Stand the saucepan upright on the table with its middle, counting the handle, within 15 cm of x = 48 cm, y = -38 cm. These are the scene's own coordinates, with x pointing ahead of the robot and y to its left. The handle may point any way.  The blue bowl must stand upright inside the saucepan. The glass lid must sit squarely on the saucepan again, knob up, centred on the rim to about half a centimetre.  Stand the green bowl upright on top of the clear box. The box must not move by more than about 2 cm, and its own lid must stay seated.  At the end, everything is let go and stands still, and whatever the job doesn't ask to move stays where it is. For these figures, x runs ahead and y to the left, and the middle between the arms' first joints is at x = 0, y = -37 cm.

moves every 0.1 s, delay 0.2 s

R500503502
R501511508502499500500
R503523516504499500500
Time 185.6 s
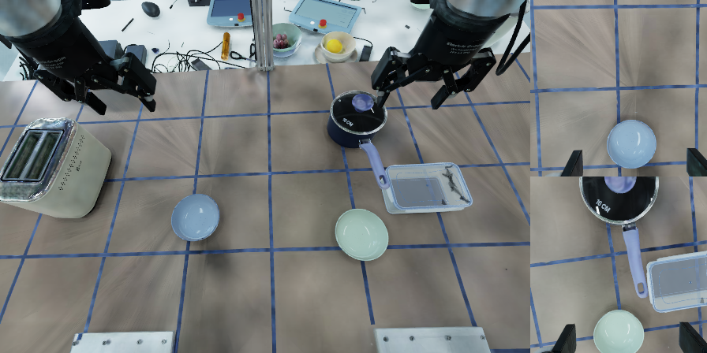C565 R560590323501600500600499491088 L437584321503600508600496502087

R505539525506498501500
R507553532508498501500
R509566537510497501500
R511576538512496501500
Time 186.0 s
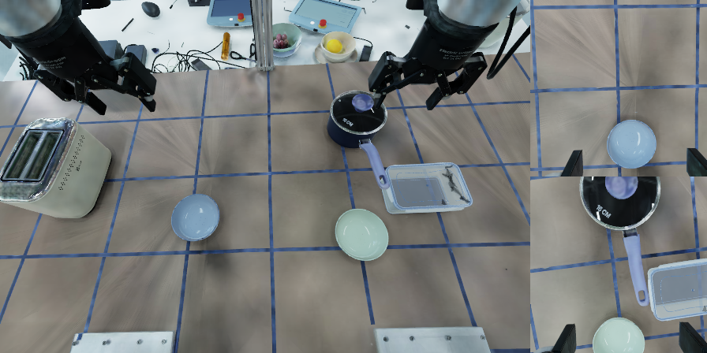C565 R561596327501600504600500492088 L437584321503600508600496502087

R513582537513496501500
R514586532514495500500
R514585526515495500500
R514582519515495499500
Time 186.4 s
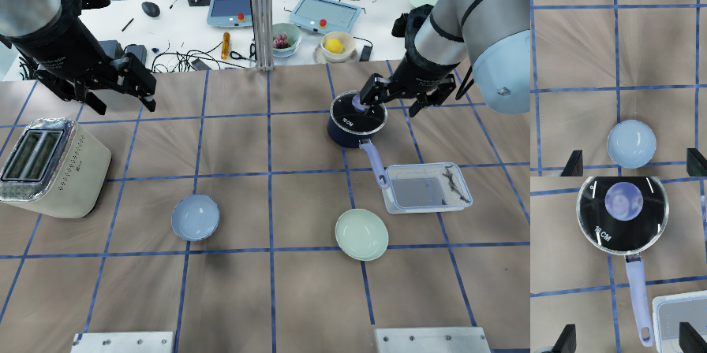C565 R563614337500599514600501495088 L437584321503600508600496502087

R513575512514496499500
R512567506513496499500
R511556502512496499500
R509545499510497499500
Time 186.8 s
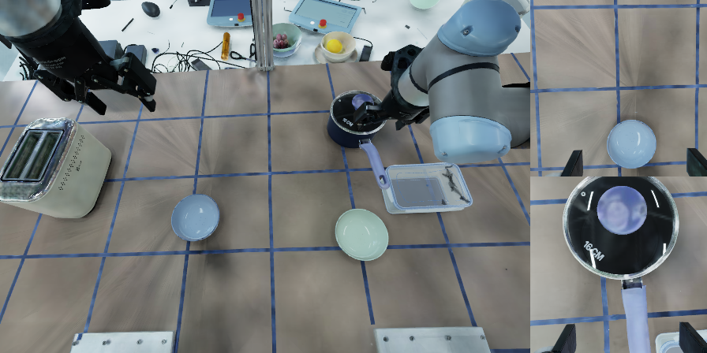C565 R566634341500597526600501499088 L437584321503600508600496502087

R506532498507498499500
R504520498505499500500
R502512498
R501506499
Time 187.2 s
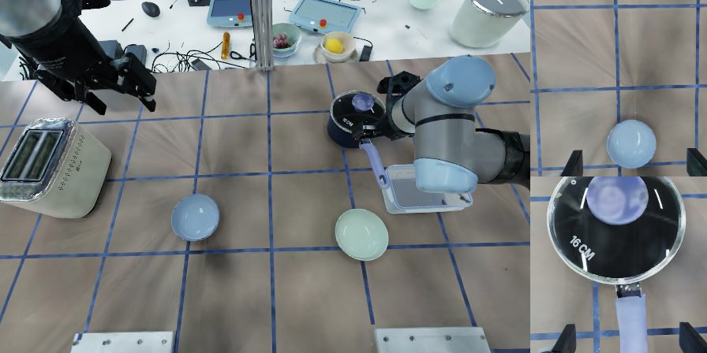C565 R568644341500594533600500501088 L437584321503600508600496502087

R501503499
hold
hold
hold
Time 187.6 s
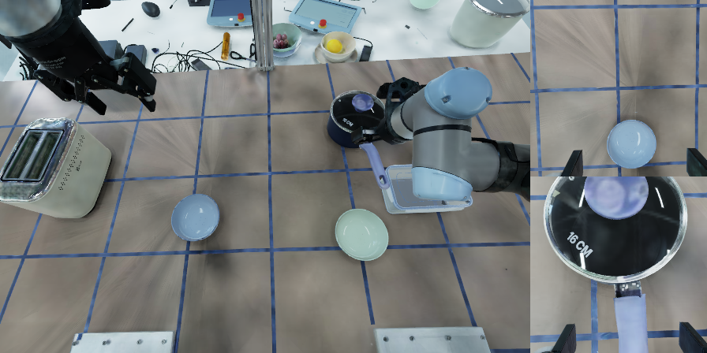C565 R568645341499594534600500501088 L437584321503600508600496502087

hold
hold
hold
R500504502499500500476
R501508503499500500476
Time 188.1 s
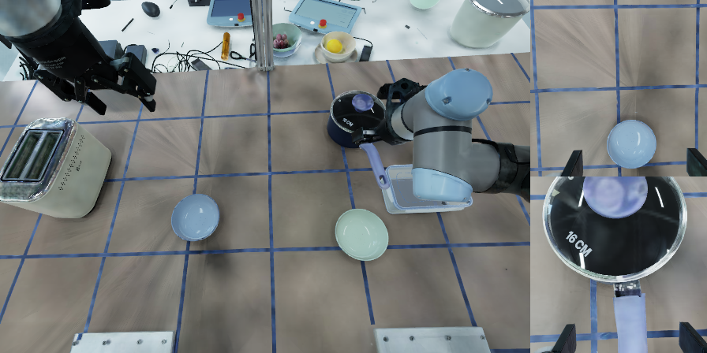C565 R569645341499594535600500501088 L437584321503600508600496502087

R501513505500500500476
R502516507
R502518508500500499487
R502519508
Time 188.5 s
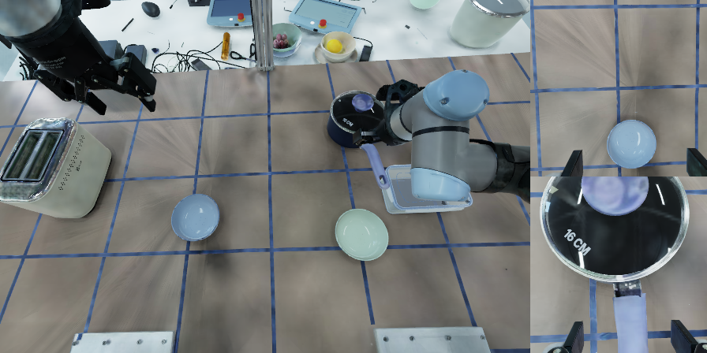C565 R569647341499594534600500501070 L437584321503600508600496502087

R502520508
R503520508
R502520509
R502520509
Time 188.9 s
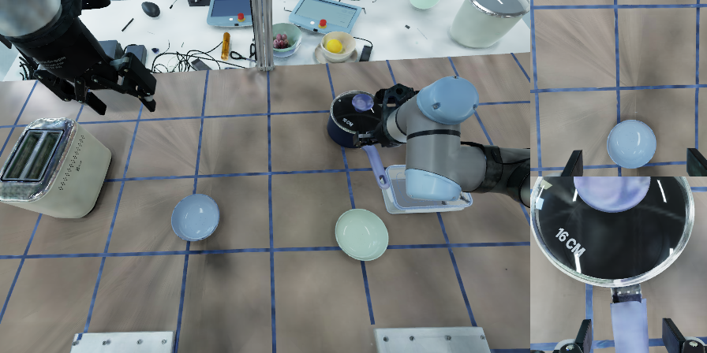C565 R569652343500594534600500501064 L437584321503600508600496502087

R502520509
R502520509
R501520509
R501520509
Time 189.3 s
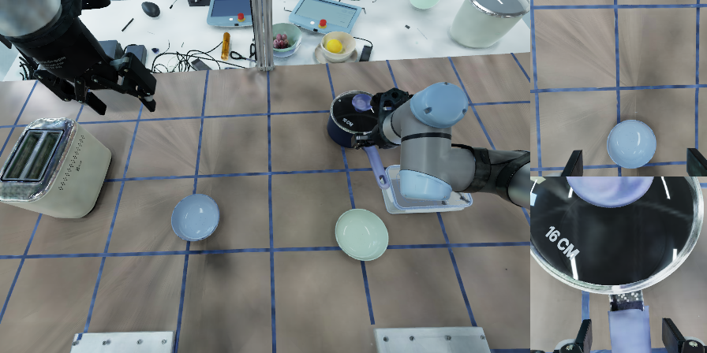C565 R570657345500594534600500502064 L437584321503600508600496502087

R500520509
R500520508
R500520508
R500520508
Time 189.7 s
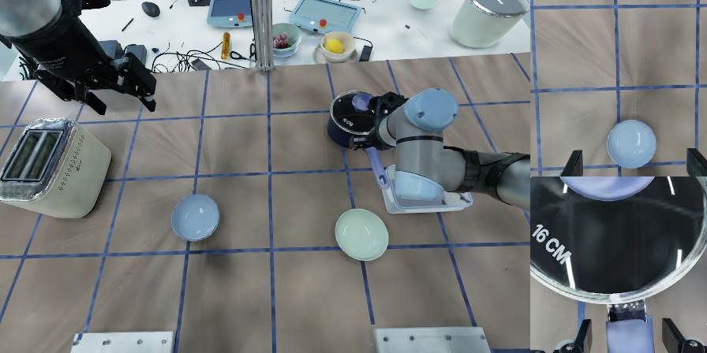C565 R570662347500594534600500501064 L437584321503600508600496502087

R500519508
R500518508
R499513506
R499508504
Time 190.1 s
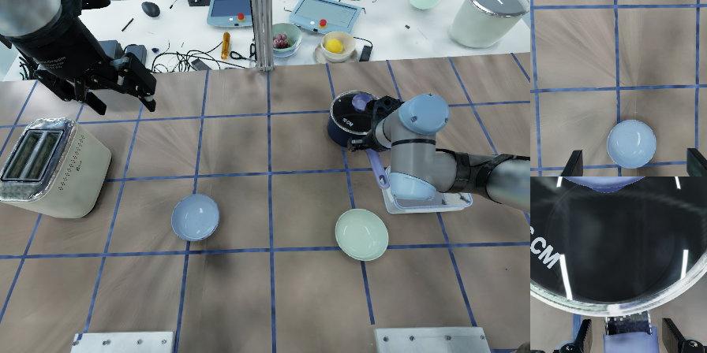C565 R570667348500594534600500501064 L437584321503600508600496502087

R499504503501500500460
R499502502501500500460
R500500502500500500460
hold
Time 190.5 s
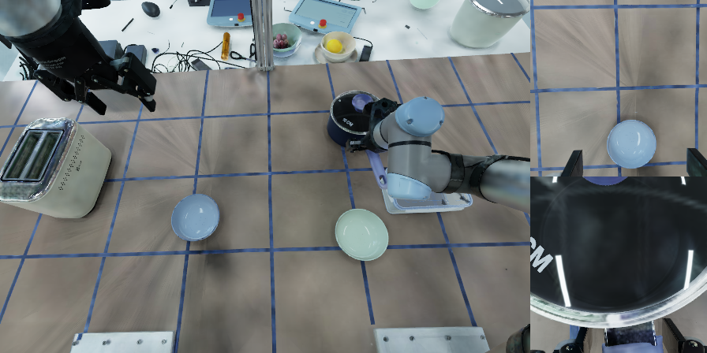C565 R570669349500594534600500501064 L437584321503600508600496502087

R500500500500500500460
R500500500500500500462
R500500500500500500465
R500500500500500500465
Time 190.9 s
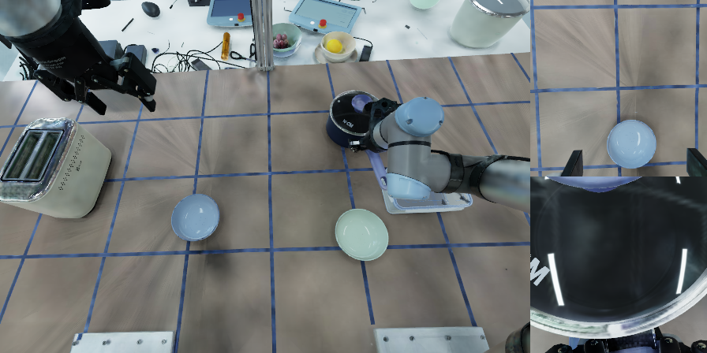C565 R570669350500594534600500501036 L437584321503600508600496502087

R500500500500500500465
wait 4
R499491500
R499482500
R494470497
R490458496
R485457494
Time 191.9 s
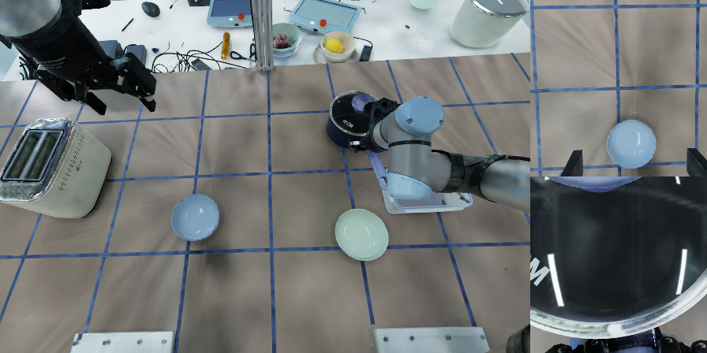C565 R570669349500594533600500501036 L437584321503600508600496502087

R483460492
R486470494
R490480496
R495487498
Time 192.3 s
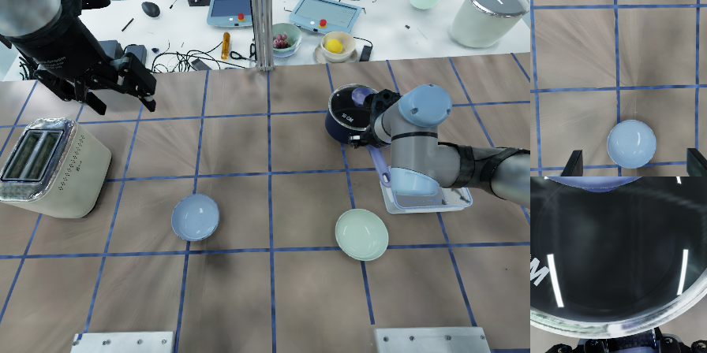C565 R566659347500594533600500501036 L437584321503600508600496502087

R497492500
R499495501
R500496501
R500496501
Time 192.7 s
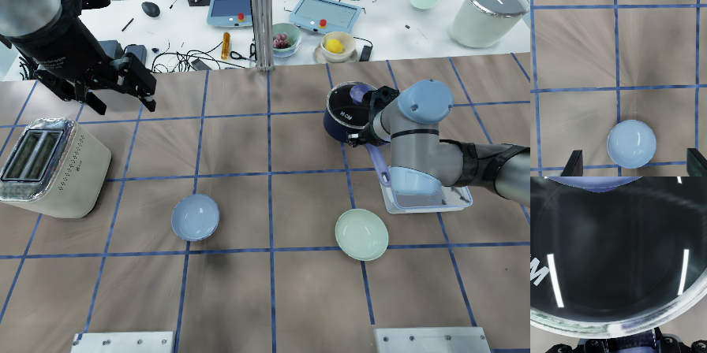C565 R565657347500594533600500501036 L437584321503600508600496502087

R500497501
hold
hold
hold
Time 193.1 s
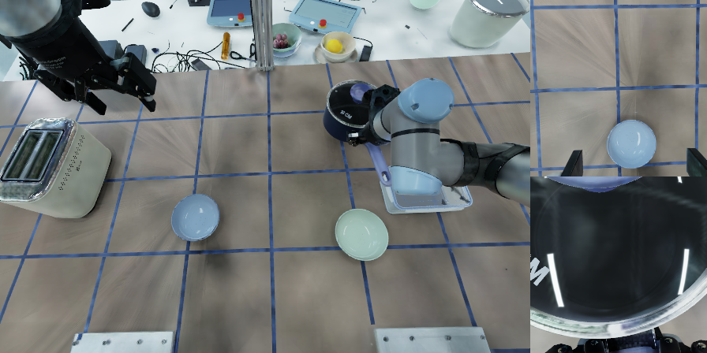C565 R565656347500594534600500501036 L437584321503600508600496502087

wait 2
R484503496500497500490
R443507483500490500490
R390512462500480500490
R397512463500481500490
R362516439499474500490
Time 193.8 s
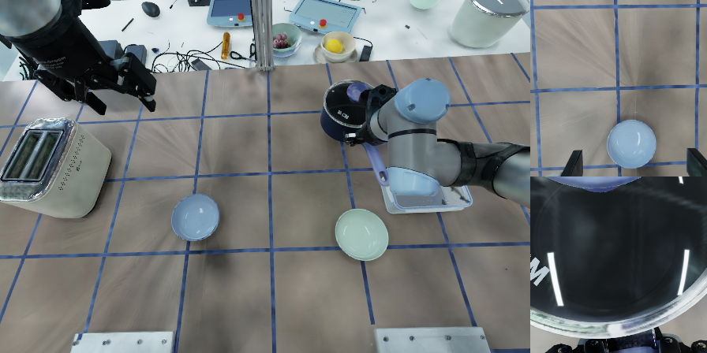C565 R558656345498594534600500506036 L437584321503600508600496502087

R395512450499480500490
R375514428499475500490
R406511442500481500490
R399512430500478500490
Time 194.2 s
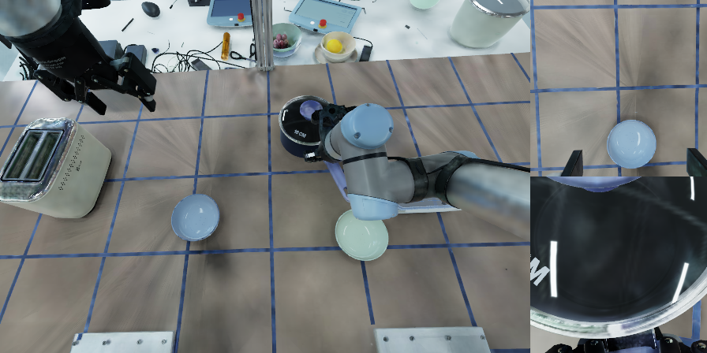C565 R528658333492594533597500525036 L437584321503600508600496502087

R415511435500481500490
R438509450500486500490
R460507466500491500490
R479505480500495500490
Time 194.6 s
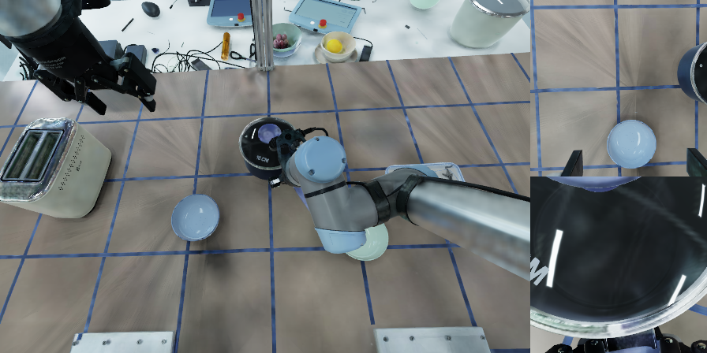C565 R508660320487594532592500539036 L437584321503600508600496502087

R490504490
R496503494
R498502497
R500502498
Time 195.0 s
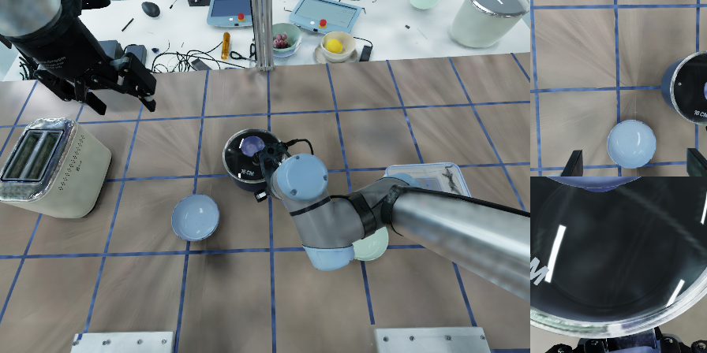C565 R500661313485594531590500545036 L437584321503600508600496502087

hold
hold
hold
hold
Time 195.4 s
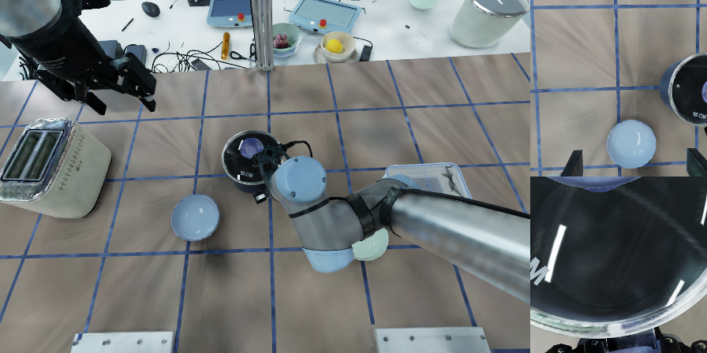C565 R500662312485594531589500545036 L437584321503600508600496502087

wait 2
R500504501
R500509501
R500513501
R500517500
R500517500
R499517499
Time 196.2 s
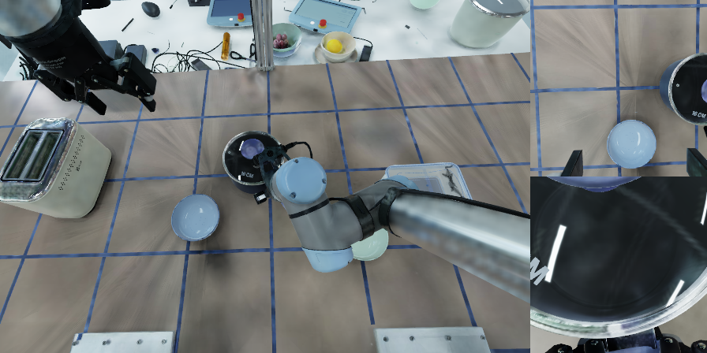C565 R500664313485594531589500545036 L437584321503600508600496502087

R499514499
R499512500
R499508500
R499505500
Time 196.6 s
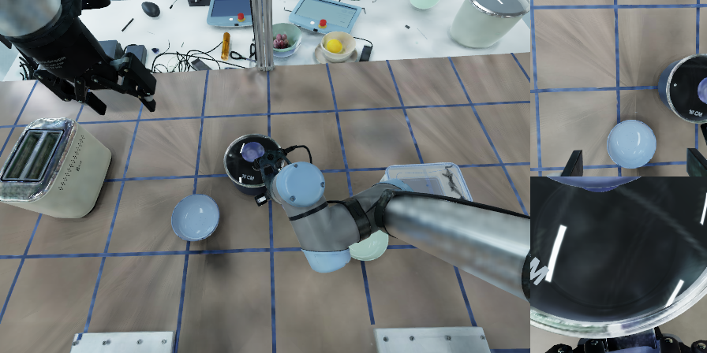C565 R500668313485594531589500545036 L437584321503600508600496502087

R500503499500500500524
R500501499500500500524
R500501499500500500524
R500500499500500500524
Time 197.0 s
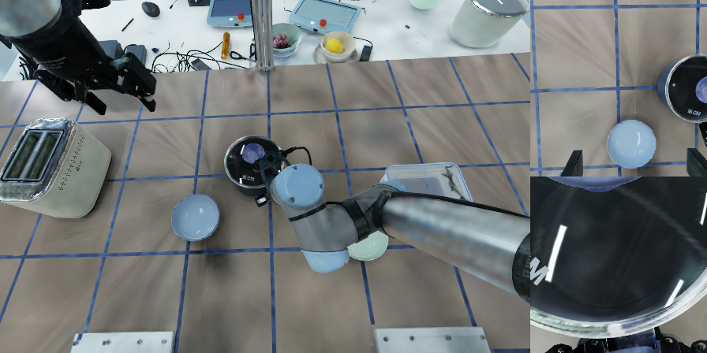C565 R500669313485594531589500545036 L437584321503600508600496502087

R500500499499500500522
R500500499499500500507
hold
hold
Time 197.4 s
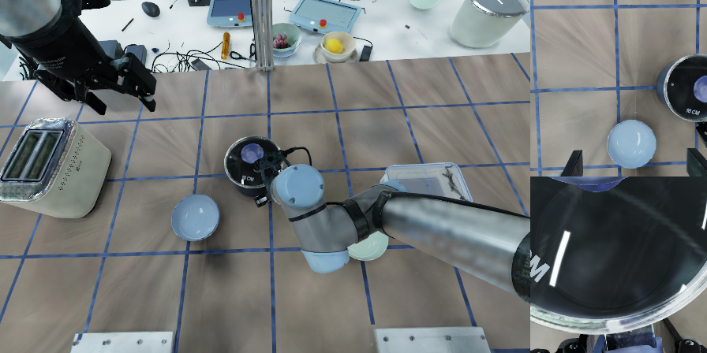C565 R500669313485594531589500545060 L437584321503600508600496502087

hold
hold
hold
hold
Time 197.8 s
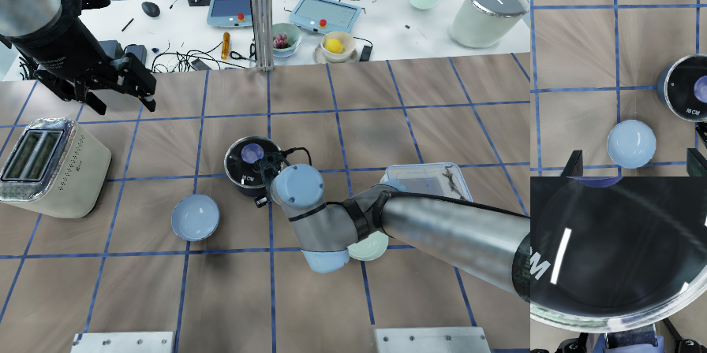C565 R500669312485594530589500545060 L437584321503600508600496502087

hold
R501491499499500499528
R502483497498500498528
R504465493494500497528
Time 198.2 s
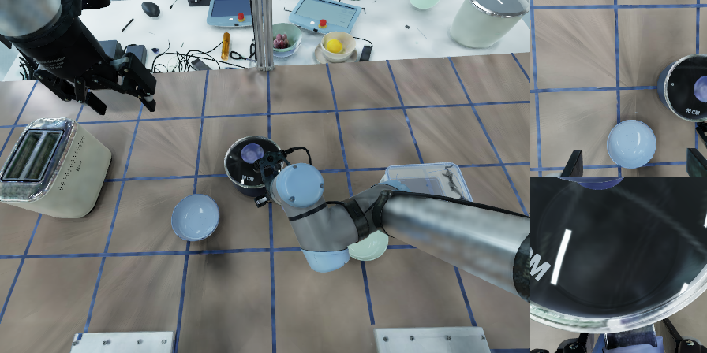C565 R500669313485594530589500545060 L437584321503600508600496502087

R506449490491500495528
R498439501487500494516
R490433512485500492500
R479436529484500492500
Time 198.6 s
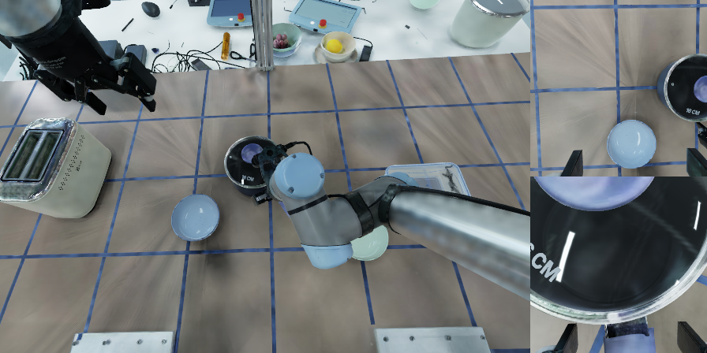C565 R501662312487596526589500545087 L437584321503600508600496502087

R470440542484500492500
R465446549484500492500
R463453551484500492500
R468462544487500493500
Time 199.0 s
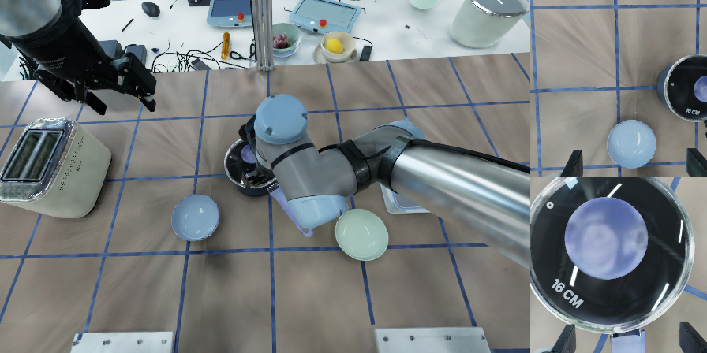C565 R496645319494599512590500545088 L437584321503600508600496502087

R473470536489500494500
R482481524493500496500
R489490514496500498500
R494496507
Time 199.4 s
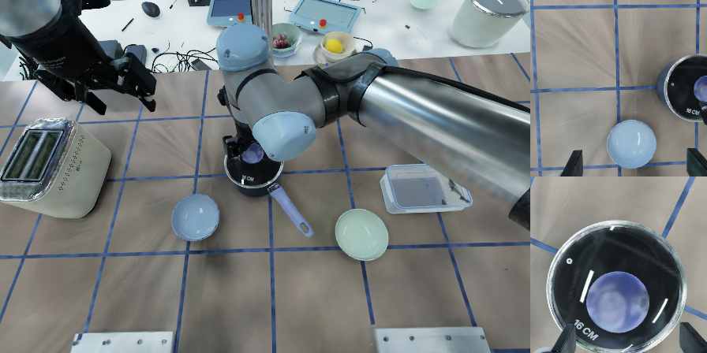C565 R489636329498600503590500544088 L437584321503600508600496502087

R497500503
R498502501
R499502500
R499503499
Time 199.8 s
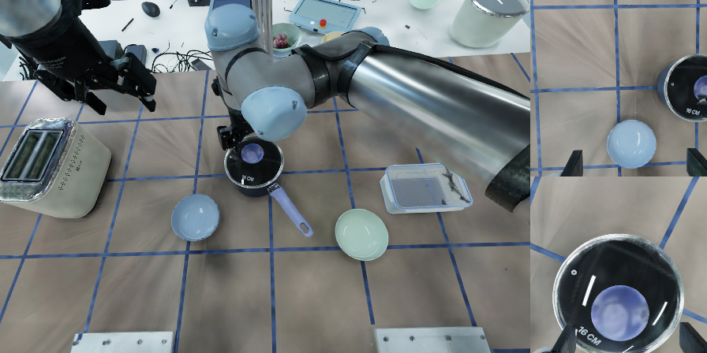C565 R487634332500600501590500544088 L437584321503600508600496502087

R499502499
hold
hold
hold
